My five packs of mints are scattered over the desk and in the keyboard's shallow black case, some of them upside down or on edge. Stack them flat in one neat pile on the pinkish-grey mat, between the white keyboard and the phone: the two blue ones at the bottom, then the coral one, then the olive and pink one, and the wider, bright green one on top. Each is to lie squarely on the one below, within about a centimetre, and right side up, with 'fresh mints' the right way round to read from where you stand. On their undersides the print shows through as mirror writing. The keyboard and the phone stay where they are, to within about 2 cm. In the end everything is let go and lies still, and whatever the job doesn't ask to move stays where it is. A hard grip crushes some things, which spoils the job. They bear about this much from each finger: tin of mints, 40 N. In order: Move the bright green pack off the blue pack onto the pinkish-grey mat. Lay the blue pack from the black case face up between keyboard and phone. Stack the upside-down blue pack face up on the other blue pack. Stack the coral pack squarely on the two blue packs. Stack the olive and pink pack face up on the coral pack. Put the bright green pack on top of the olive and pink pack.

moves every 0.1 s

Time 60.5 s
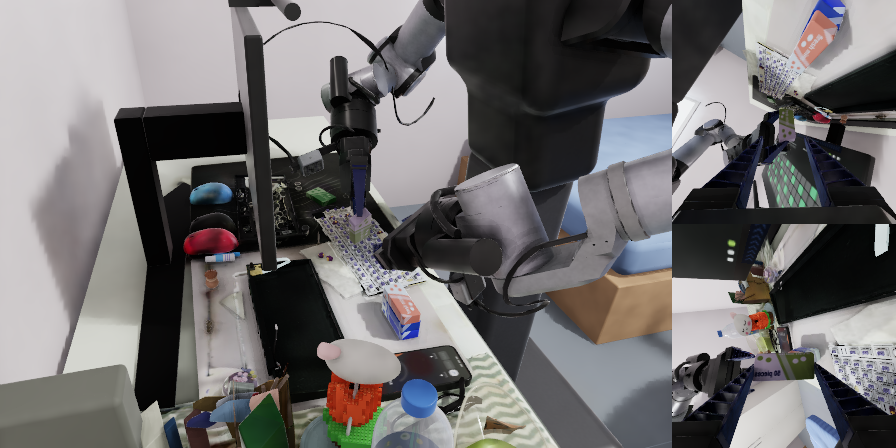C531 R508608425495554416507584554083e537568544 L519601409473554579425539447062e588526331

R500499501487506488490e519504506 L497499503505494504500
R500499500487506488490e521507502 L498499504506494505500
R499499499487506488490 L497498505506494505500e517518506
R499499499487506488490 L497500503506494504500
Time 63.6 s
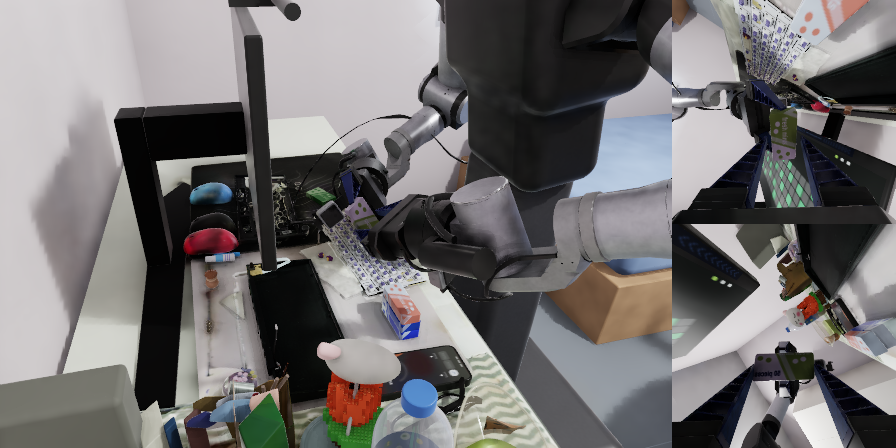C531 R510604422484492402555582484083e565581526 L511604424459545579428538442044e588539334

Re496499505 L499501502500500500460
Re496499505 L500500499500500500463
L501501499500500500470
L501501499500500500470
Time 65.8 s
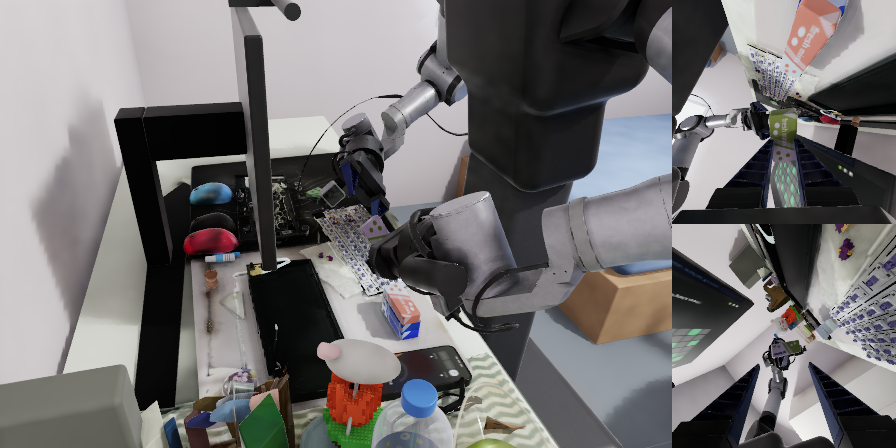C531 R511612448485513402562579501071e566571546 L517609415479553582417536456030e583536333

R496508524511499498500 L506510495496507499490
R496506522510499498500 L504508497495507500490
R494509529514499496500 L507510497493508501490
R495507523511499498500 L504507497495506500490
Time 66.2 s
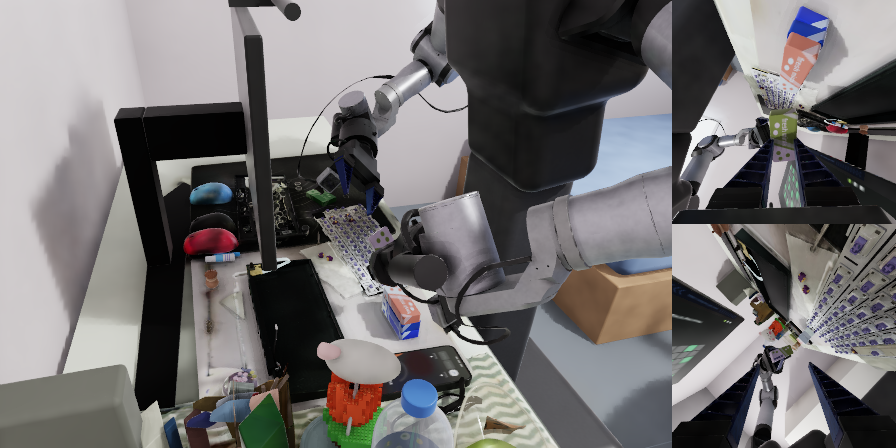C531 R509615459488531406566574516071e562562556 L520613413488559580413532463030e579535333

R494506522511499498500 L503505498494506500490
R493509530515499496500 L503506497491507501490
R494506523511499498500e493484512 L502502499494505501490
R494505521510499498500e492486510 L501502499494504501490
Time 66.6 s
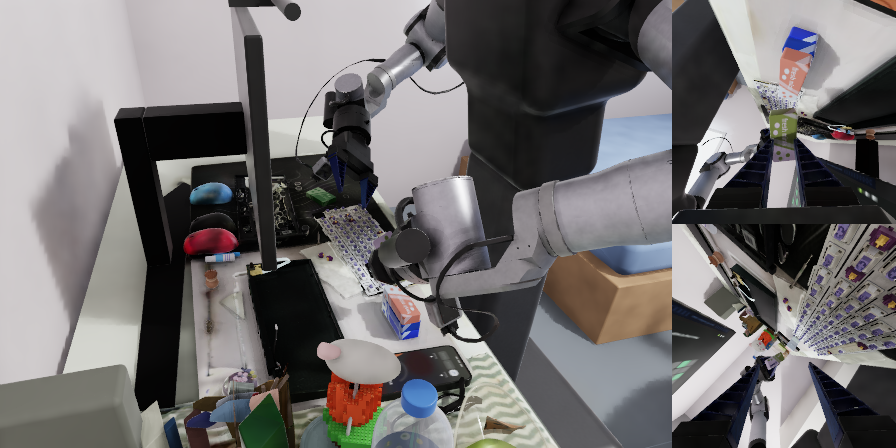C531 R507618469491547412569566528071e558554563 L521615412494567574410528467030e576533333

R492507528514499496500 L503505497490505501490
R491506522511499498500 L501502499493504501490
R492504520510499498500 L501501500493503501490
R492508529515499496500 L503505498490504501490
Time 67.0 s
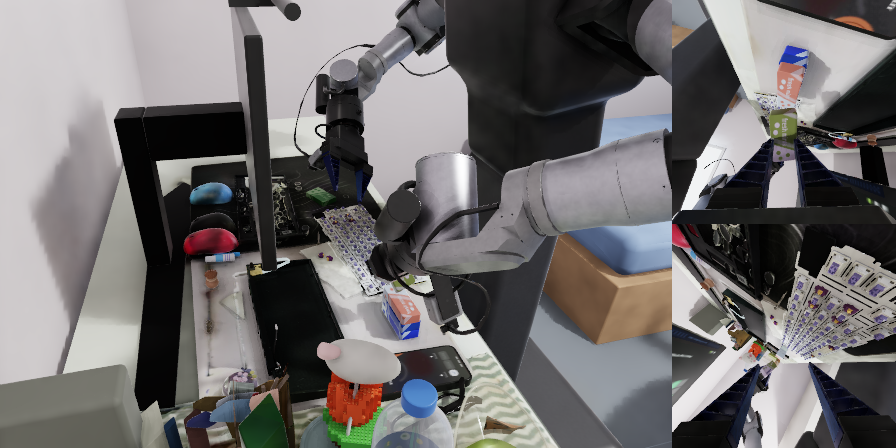C531 R505621480495563422573555540071e552546567 L522617410497576565408523468030e573530333

R491505521511499498500 L501501500493504502490
R492504519510498497500 L501501500493503501490
R491508528515498495500 L502504498489503501490
R490505522511499498500 L501501500493502501490
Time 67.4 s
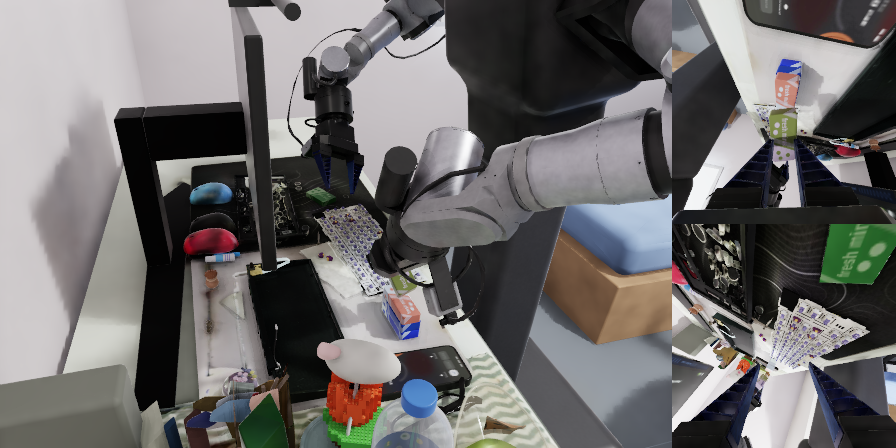C531 R501624490500575434575543550071e545538569 L523618410498583555406518470030e570527333

R491505521510499498500 L501501501493502501490
R490509529515499495500 L502504497489502501490
R489504520511499498500 L502501501493503501490e495502501
R490504520510499497500 L502501502493503500490e494504502
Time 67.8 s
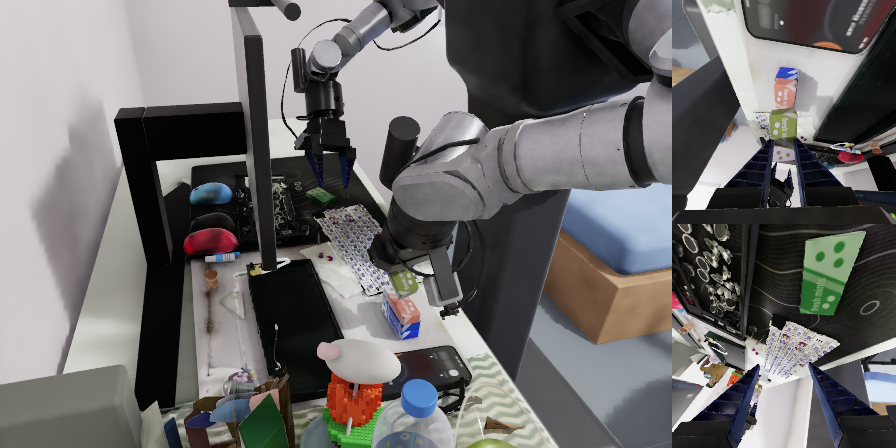C531 R499626499506585447577530557071e539535569 L524619408499590544406513470030e567526334

R489508529515499495500e484500493 L502503499489502500490
R488504520511499498500 L501500502493502501490
R492503514510499497500 L501501502493502500490
R493507520515499494500 L501504498489501500490
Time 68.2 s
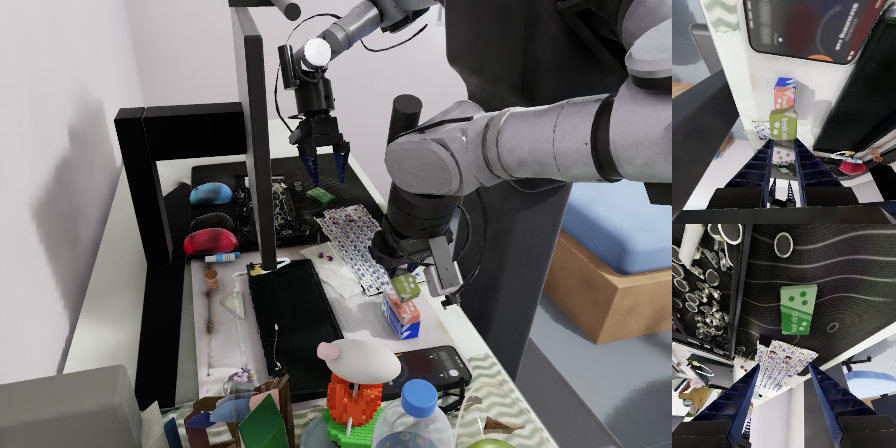C531 R496629508512593465577513562071e533535567 L524621407499595531405509470030e563527335

R489505518515498495500 L501503501488502500490
R491504514513498496500 L503503500488502500490
R492505512507499498500 L501502501489502500490
R492505511 L501502501490502499490
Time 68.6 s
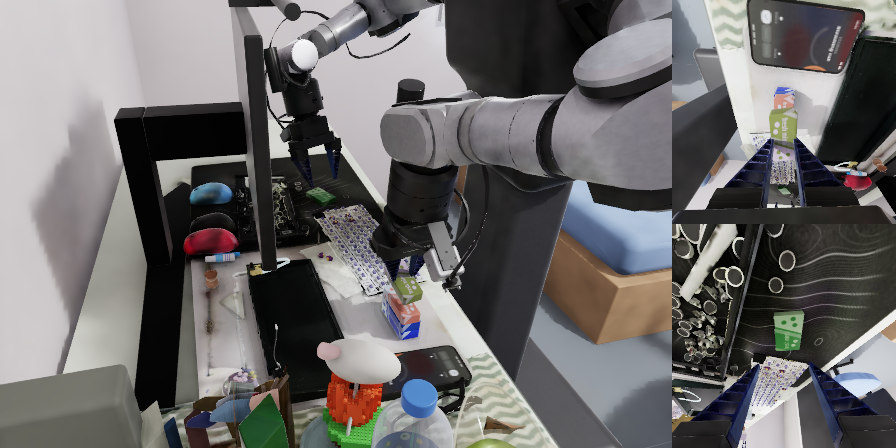C531 R492631514518596478576501565071e527536563 L525622407500599514405504470030e556530339

R495505511 L500502501492502500490
R497502505 L500501501496501500490
R498503503 L500501501497501500490
R498504503 L500501500496500500490
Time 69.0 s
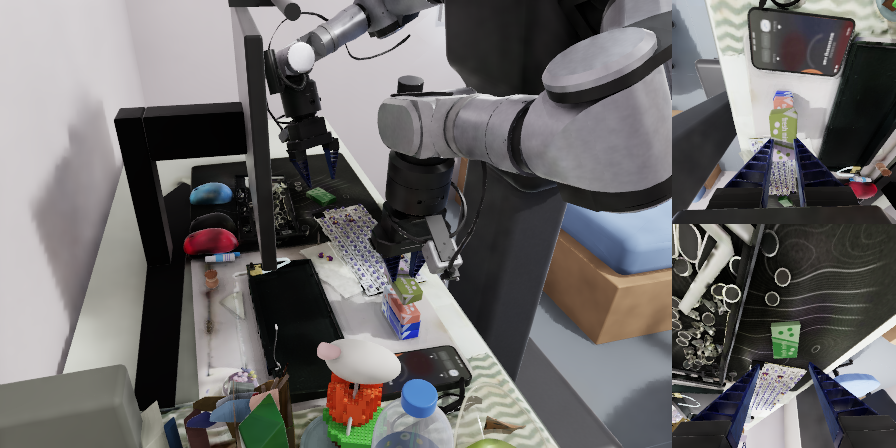C531 R491632517518596479576500565071e527537563 L525623406500600507404502471030e551532342

R498504503 L500502501497500500490
R498504503 L500502501497501500490
R497504503 L499502500496501500490
R497504503 L499502500496500500490
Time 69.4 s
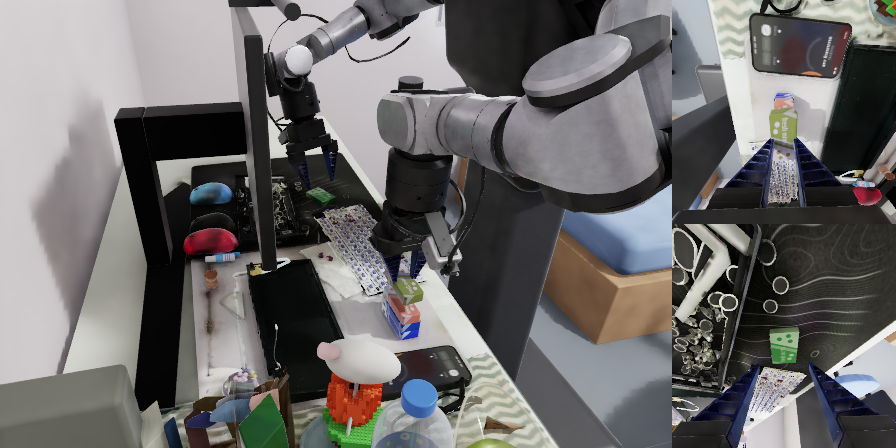C531 R491634519518596479576500565071e527538562 L526623406500600501404501471030e549534344

R498503501
hold
L498500500
hold
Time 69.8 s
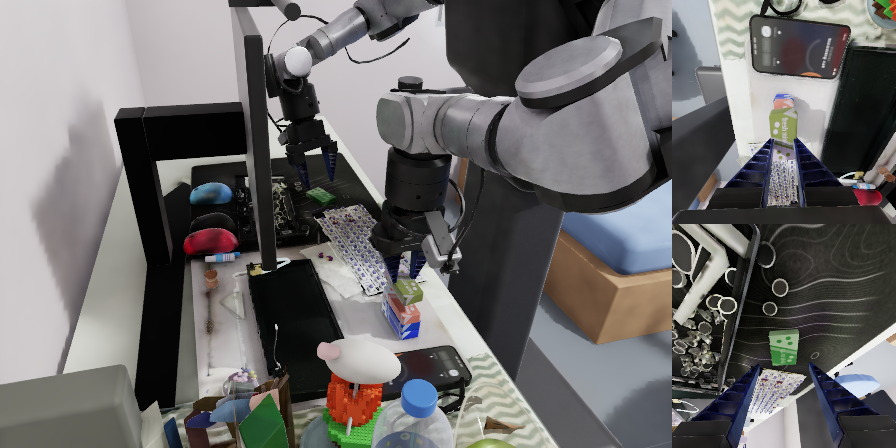C531 R490635519518596479576500565071e527539562 L526624406500600500404500471030e548534345

hold
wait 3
R501507500501501500500 L501507500
R501514500501502500500 L502513500
R502518500500501500486 L504516501
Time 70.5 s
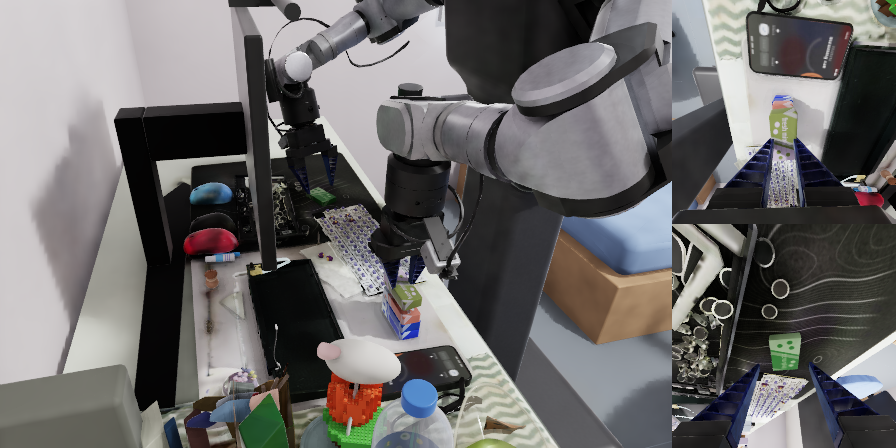C531 R490638518517596479577500564068e526540561 L526627406500600500404500471029e548536345

R502518500500500500486 L502515501
R502511501500501500460 L502509501500500499525
R501503501500501500460 L501503500500500500525
R500500501500500500460 L501501500501500500520
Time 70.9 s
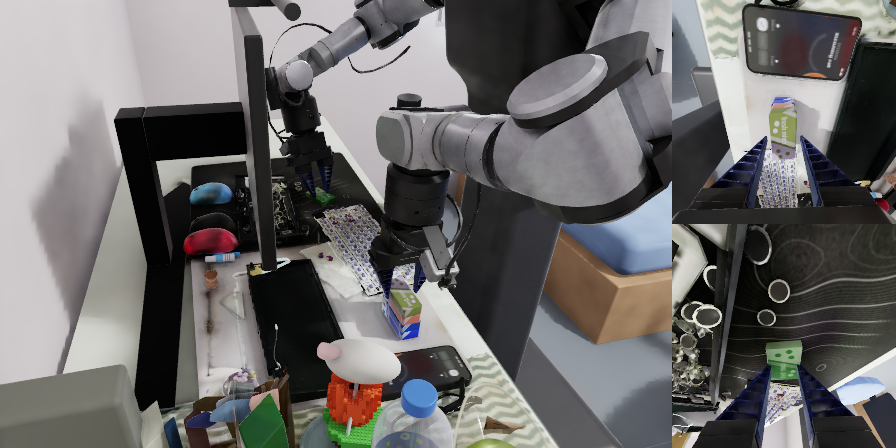C531 R491642518517596478577500563037e527543560 L526630406500600500404500471052e548538346

R500500501500500500464
R500500501500500500464
R500500502500500500463
hold
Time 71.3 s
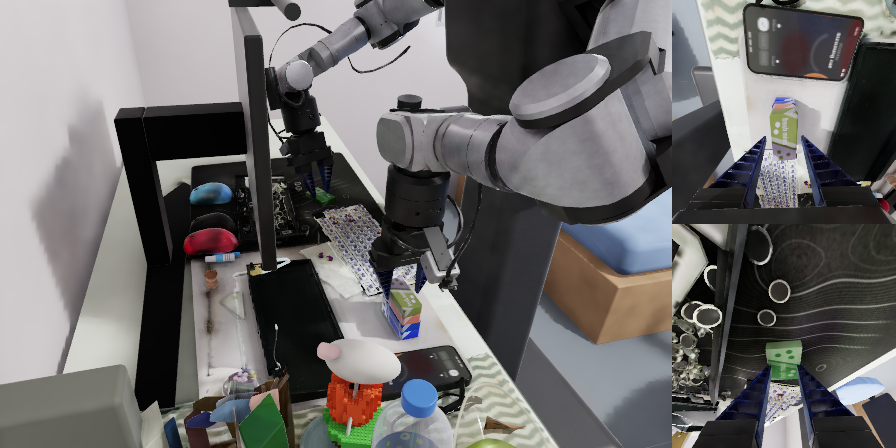C531 R491642518517596478577501564037e527542560 L526630406500600500404500471053e549537345

R499491502 L501491501
R499483503 L500483500
R502477491500502500490 L497482499
R507475480 L498486498
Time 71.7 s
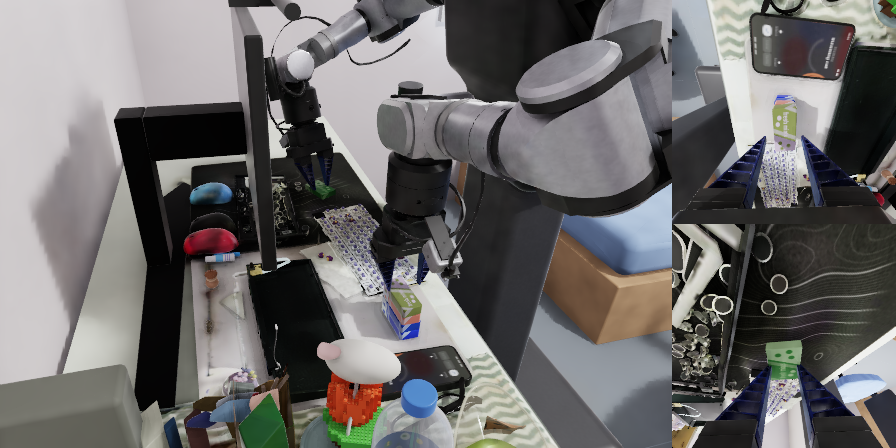C531 R491635516517596478579500562037e527539562 L526625406501600501404501471053e549534344

R508477477500501500490 L499489498
R508482475500502501490 L498490494
R509485470500502501490 L497491491
R510486467499502501490 L496491491e507496495
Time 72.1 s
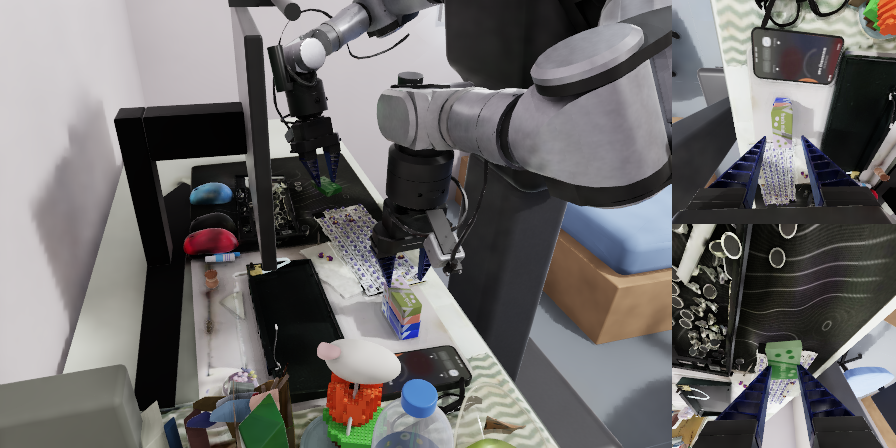C531 R495628505516596478581500558037e526537562 L525621403500600500404500471053e550531343

R506492480 L497494496e504499497
R508494480500501500490 L498496494
R509492472500503500490 L498496490
R513490464499502500490e496513492 L496495488
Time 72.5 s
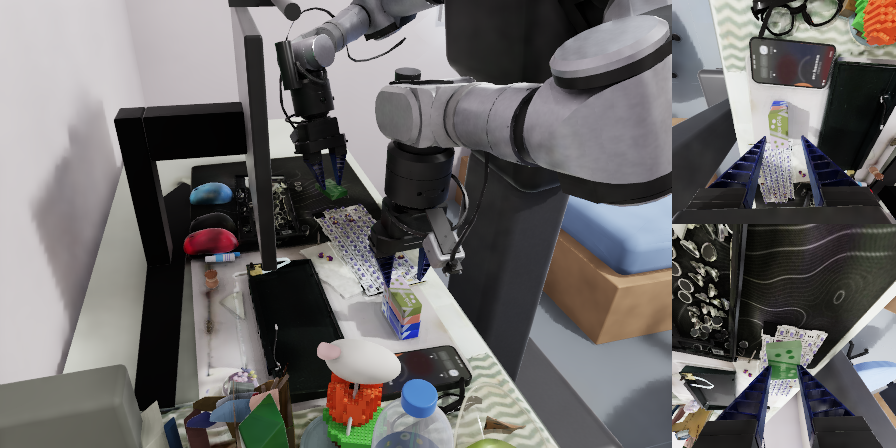C531 R498625494515596477583500555037e525538561 L525619400501600501404501471053e552530341

R508494480e499510494 L496497493
R507493479499501500490 L496498492
R509493474500503500490 L496498490
R513492465499502500490 L495498487
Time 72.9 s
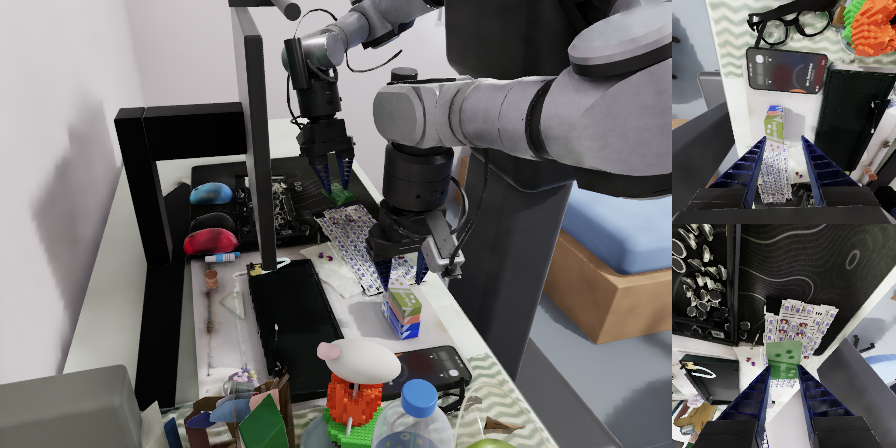C531 R501622484514596476586500552037e523542557 L523618396500600501404500472053e554527339

R508495479 L497499492
R508495479500501500490 L498499494
R509495473501503501490 L498499494
R513493465499502501490 L497499492
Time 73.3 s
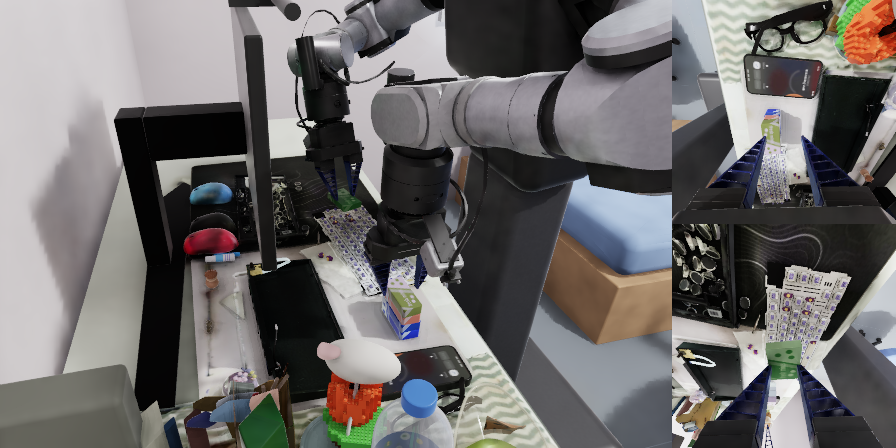C531 R504620473513596476588500548037e520547552 L522618394500600501404500472053e556526338

R508495480 L498500495
R508496480500501500490 L499500497
R510496473501503500490 L499500496
R514494464499502500490e493519473 L498500495
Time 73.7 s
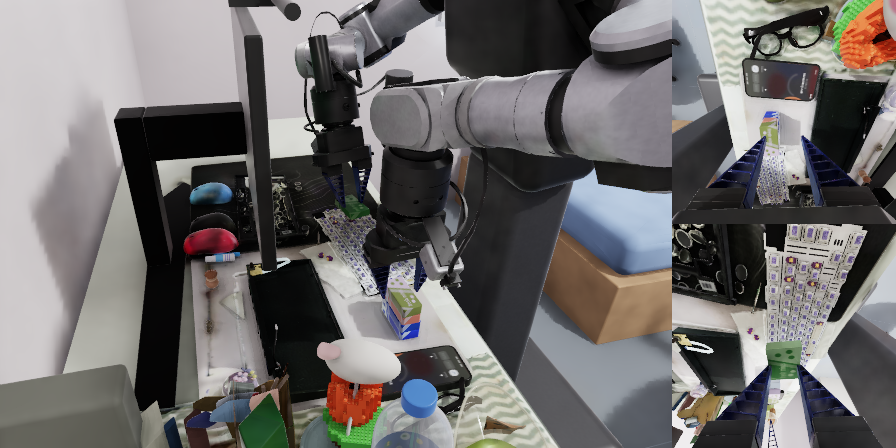C531 R508619462512596476589500545037e517551545 L522618392500600501404500472053e557525337

R508496480e498513483 L498500497
R508496480500501500490 L499500497
R508496472500503500490 L499499496
R512495465499502500490 L498500495
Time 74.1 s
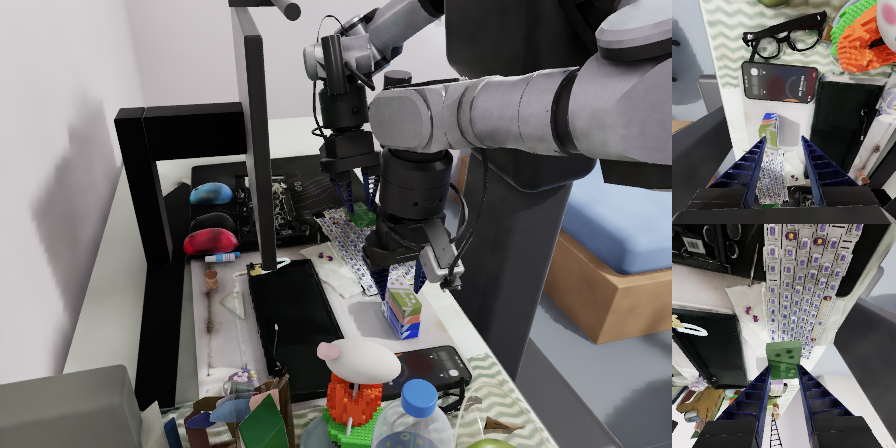C531 R512617451512596475591500542037e514556536 L522617391500600501404500472053e557524337

R506498481 L498500497
R507498480500502500490 L499500497
R509498473501504500490 L499500496
R513497466500503500490 L498500495
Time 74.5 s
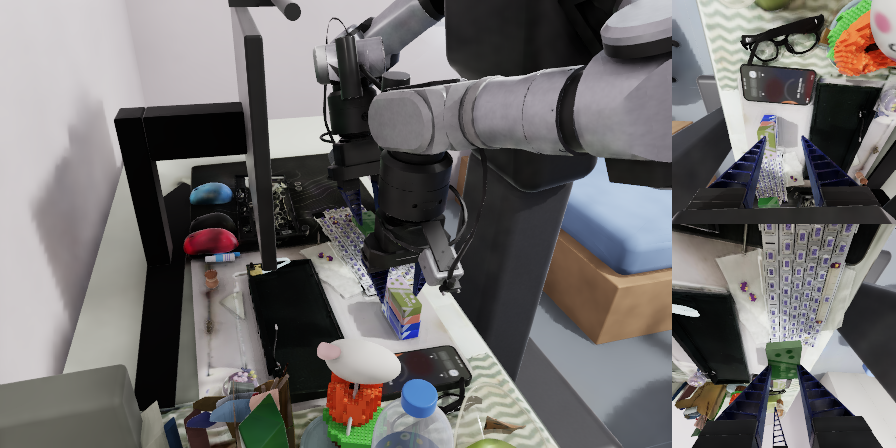C531 R515616440511596474592500539037e512560526 L521618389500600501404500472053e558524337

R507499481 L498500497
R507499481500501500490 L499500497
R508499473500503500490 L499499496
R512498465500503500490 L498500495
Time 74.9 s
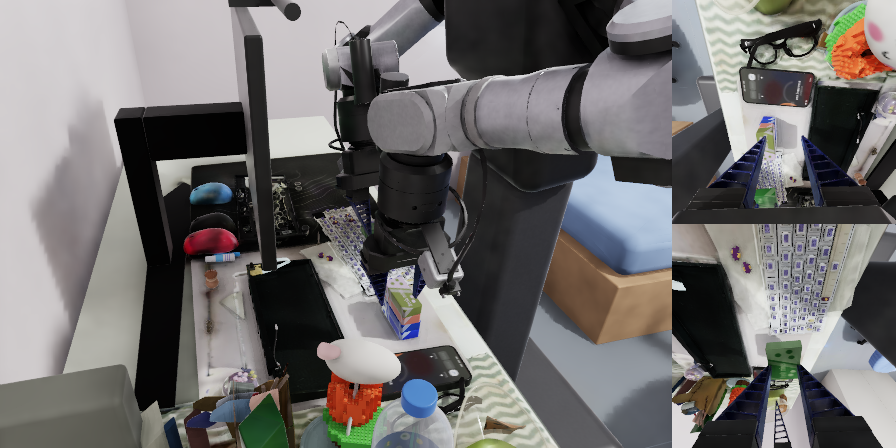C531 R518615429510596474594500535037e511562516 L521617388500600501404500472053e559523336

R507500481 L498500497
R507500481500502500490 L499500497
R508502473500504500490 L499500496
R512500468500503500490 L498500495
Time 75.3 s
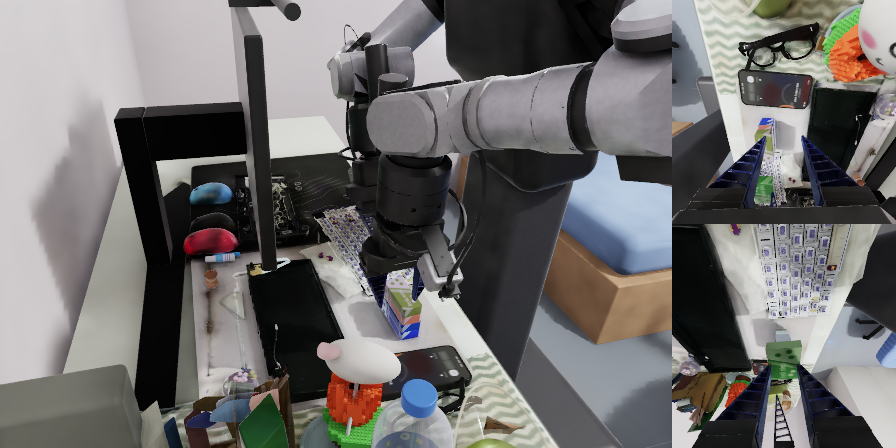C531 R522615419509596473595500532037e512563506 L520617387500600501404500472053e559523336

R506501483e495494483 L499500497
R504502489500502501490e494493489 L498500496
R503503487500503501490 L498500494
R504501489 L498500495
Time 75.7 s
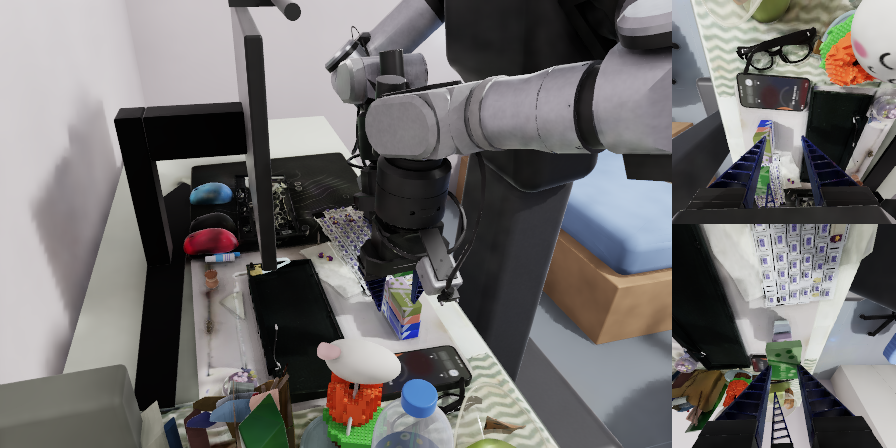C531 R524616413508596473596500529037e511562499 L520617385500600500404500471053e560522336

R502501490 L499500496
R502502489 L499500496
R504502489e496493490 L498500495
R502502494e493491494 L498500497
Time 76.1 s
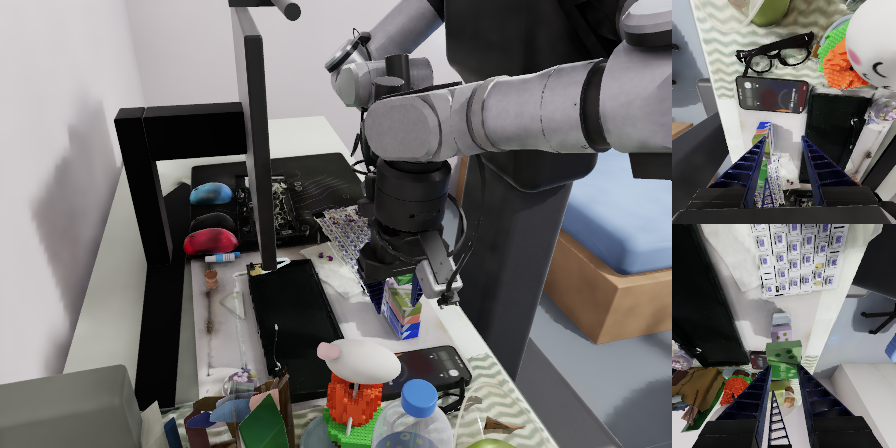C531 R526617409508596473596500529037e511561496 L519617383500600501404500471053e561522335

R500503497 L499500498
R500504497 L499500498
R501504496 L499500497
R501503495 L499499497
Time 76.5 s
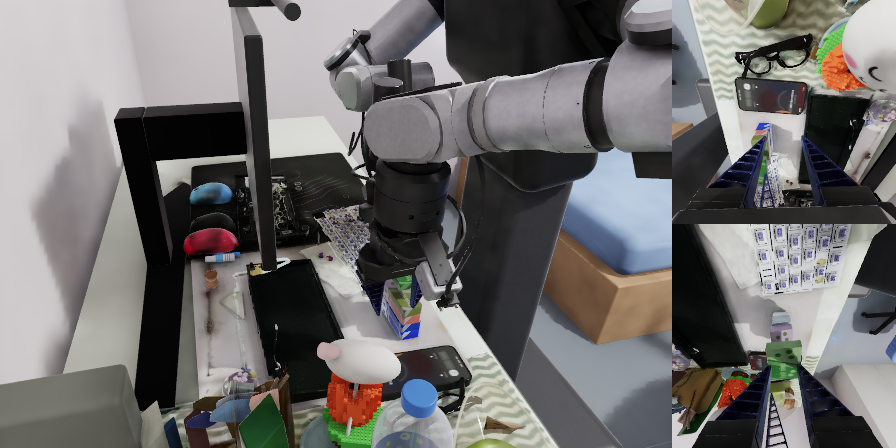C531 R526618407508596473596500528037e510560494 L519617383500600501404500471053e561522335

R501504495e496494495 L499500497
R501504495e495492495 L499500498
R499503498
R499501500
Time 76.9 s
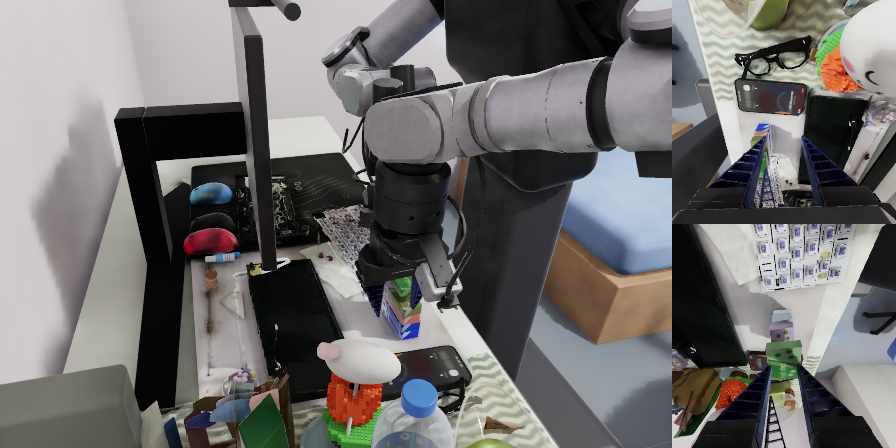C531 R526620406507596473596501529037e509558493 L519617382500600500404500471053e561521335

hold
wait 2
R500506499502500500490
R499512498503501500490
R500515498
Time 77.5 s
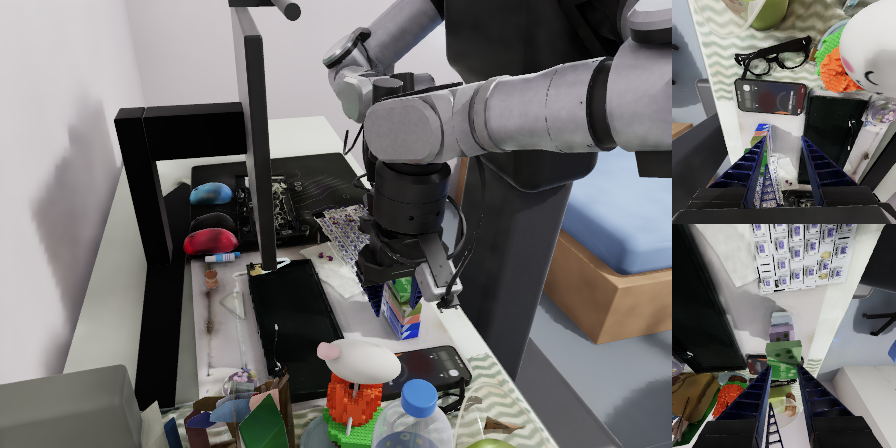C531 R526623405507597475596500528037e509558491 L519617382500600501404500471053e561521335

R499516499
R500510500500500500525
R500503501500500500525e497497501
R500501501500500500521e497496500
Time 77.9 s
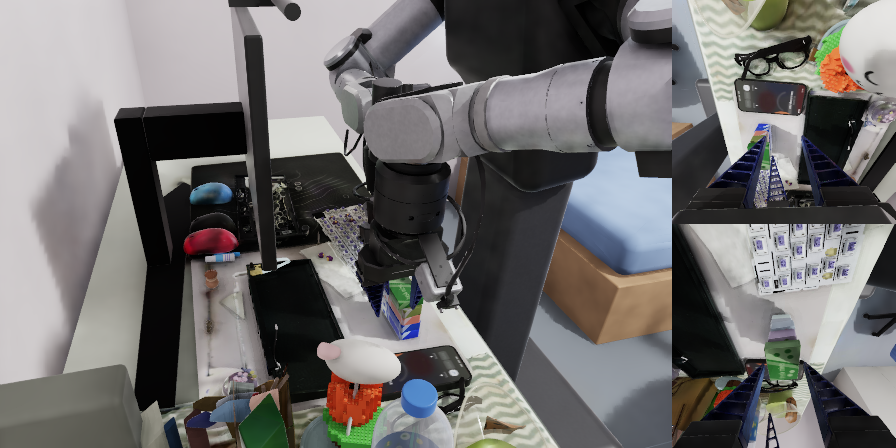C531 R526626405507597476596500528059e510559491 L519617382500600501404500471053e561521335

hold
hold
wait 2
R500492501
R500483502
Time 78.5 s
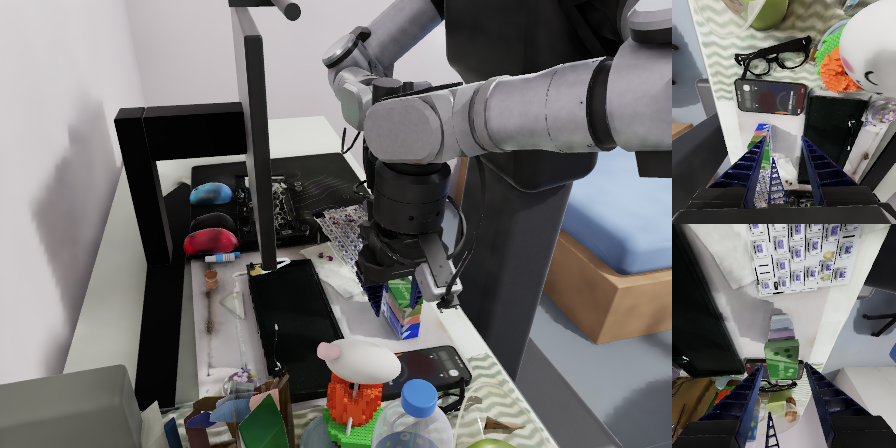C531 R526624406507597476596500528061e509558492 L519617382500600501404500471053e561521335

R497474505
R496470509
R494470515
R493471520
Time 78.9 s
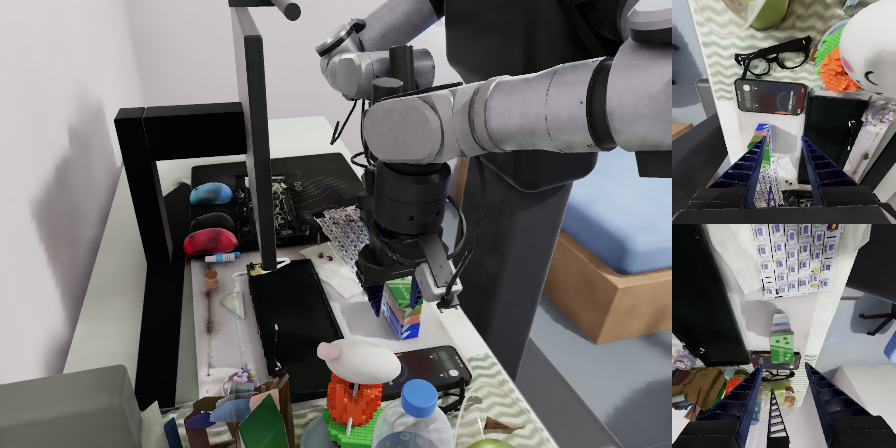C531 R525613411508597476596499528061e505554495 L519617382500600501404500471053e561521335

R495483512
R498493502
hold
hold
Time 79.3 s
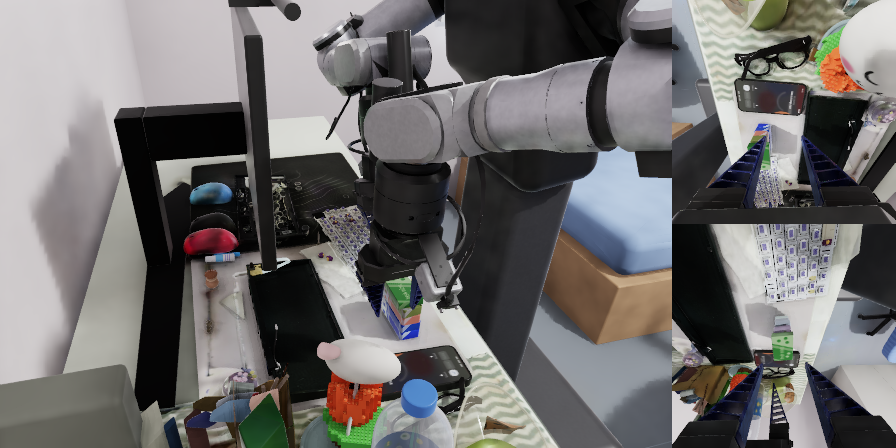C531 R524610413507597476596500528061e504553497 L519617382500600501404500471053e561521335

hold
hold
hold
hold
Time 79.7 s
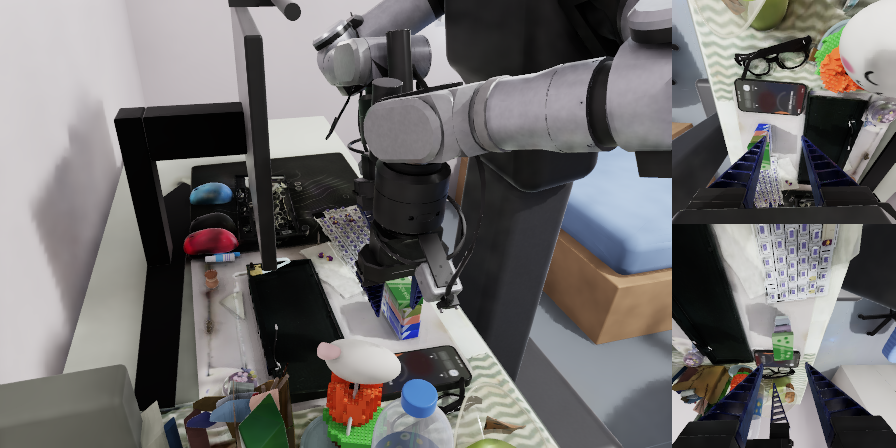C531 R524610413507597476596500528061e504553497 L519617382500600501404500471053e561521335

hold
hold
hold
hold
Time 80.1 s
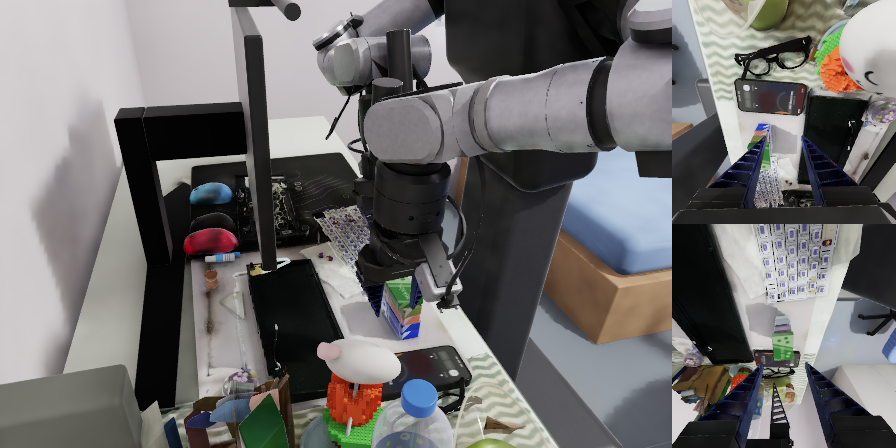C531 R524609413507597476596500528061e504553497 L519617382500600501404500471053e561521335

hold
hold
hold
hold
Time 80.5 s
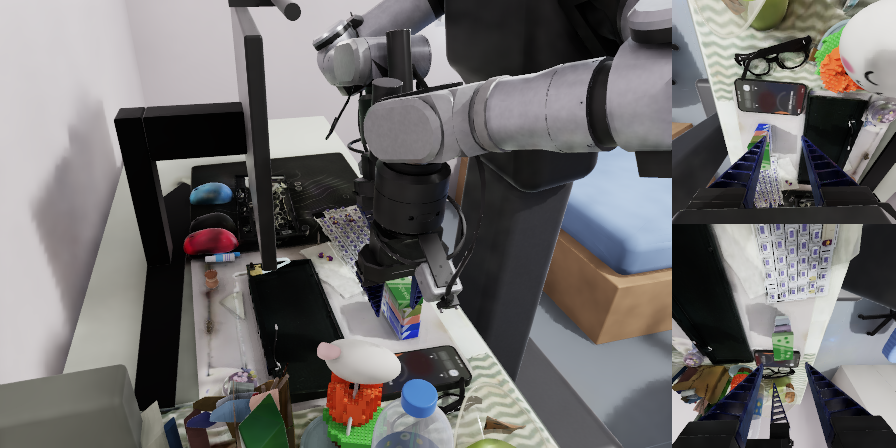C531 R524609413507597476596500528061e504553497 L519617382500600501404500471053e561521335

done
